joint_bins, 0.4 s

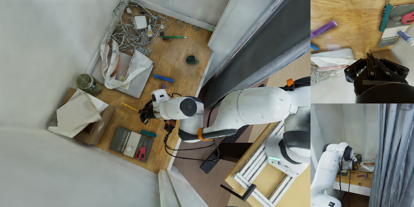R joints 17 37 9 -112 -17 184 23, 655 357 119, 48 33 -82, -33 93 18, 6. Camera 498 421 1102, 13 -14 -98, -73 -68 0

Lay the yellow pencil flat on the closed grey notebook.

126 137 143 139 118 110 105 0
